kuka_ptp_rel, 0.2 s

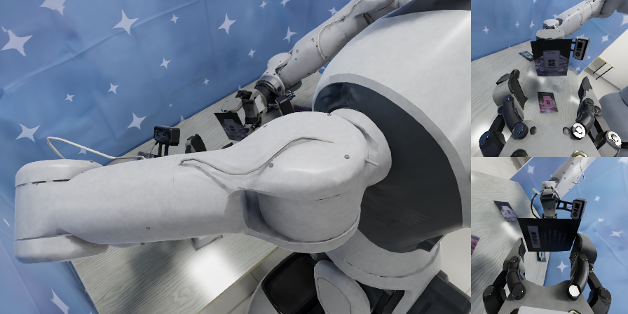R joints -7 -70 -42 -66 -69 20 -64, 345 69 180, -26 97 0, 48 13 87, 83. L joints 7 -37 51 -89 26 -36 61, 325 138 179, 25 -97 0, -84 -22 50, 93. Camera -101 425 833, 45 -37 -81, -63 -78 0

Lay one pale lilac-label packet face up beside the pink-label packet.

R: PTP_REL {A1 0.02, A2 0.05, A3 0.02, A4 -0.04, A5 0.05, A6 -0.04, A7 0.01}
R: GRIP(69.8)
L: PTP_REL {A1 -0.02, A2 -3.70, A3 -1.14, A4 -1.15, A5 -5.21, A6 2.33, A7 -3.42}
L: GRIP(91.7)
